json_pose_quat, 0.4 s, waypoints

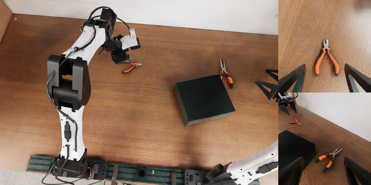R 382 -415 183, 63 71 -31, 75 -66 3, 65. L 486 121 91, 17 -48 -86, -95 -31 -1, 66. Camera 8 32 803, 39 3 -92, 10 -100 1
{"right": {"position": [0.382, -0.415, 0.183], "rotation": [0.232, -0.734, -0.343, -0.538], "gripper": 0.065}, "left": {"position": [0.486, 0.121, 0.091], "rotation": [0.149, 0.781, -0.567, 0.215], "gripper": 0.066}}

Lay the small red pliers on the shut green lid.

{"right": {"position": [0.381, -0.415, 0.183], "gripper": 0.066}, "left": {"position": [0.485, 0.121, 0.072], "rotation": [0.154, 0.782, -0.570, 0.202], "gripper": 0.067}}
